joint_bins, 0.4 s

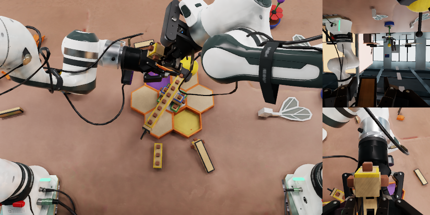R joints 37 -5 18 -125 31 150 -49, 341 24 344, 10 57 -82, 99 -15 1, 32. L joints -19 9 -21 -133 -109 116 -33, 339 -16 294, -14 -98 -10, 99 -15 1, 51. Camera -89 19 1042, 36 1 -93, 0 -100 -2

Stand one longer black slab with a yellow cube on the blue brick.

128 128 128 128 128 128 128 0 128 128 128 128 128 128 128 149
